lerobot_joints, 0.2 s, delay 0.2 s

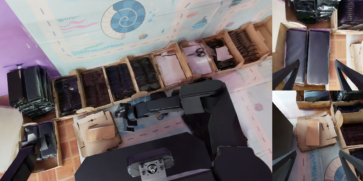R joints -52 21 104 -84 -49 8 17, 332 62 185, 5 71 -70, 100 -6 1, 99. L joints 9 -62 -50 80 74 14 -18, 345 479 137, 50 4 -87, 6 -100 -1, 81. Camera 96 30 1182, 35 -9 -93, -24 -97 0
{"right_j1.pos": -52.5, "right_j2.pos": 21.4, "right_j3.pos": 104.3, "right_j4.pos": -84.5, "right_j5.pos": -48.7, "right_j6.pos": 8.3, "right_j7.pos": 16.8, "right_grip.pos": 99, "left_j1.pos": 8.5, "left_j2.pos": -62.0, "left_j3.pos": -49.8, "left_j4.pos": 79.5, "left_j5.pos": 73.8, "left_j6.pos": 14.1, "left_j7.pos": -18.3, "left_grip.pos": 81}

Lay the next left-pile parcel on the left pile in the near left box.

{"right_j1.pos": -52.5, "right_j2.pos": 21.4, "right_j3.pos": 104.3, "right_j4.pos": -84.5, "right_j5.pos": -48.7, "right_j6.pos": 8.3, "right_j7.pos": 16.8, "right_grip.pos": 100, "left_j1.pos": 6.8, "left_j2.pos": -72.3, "left_j3.pos": -46.4, "left_j4.pos": 95.4, "left_j5.pos": 79.3, "left_j6.pos": 19.7, "left_j7.pos": -21.9, "left_grip.pos": 86}
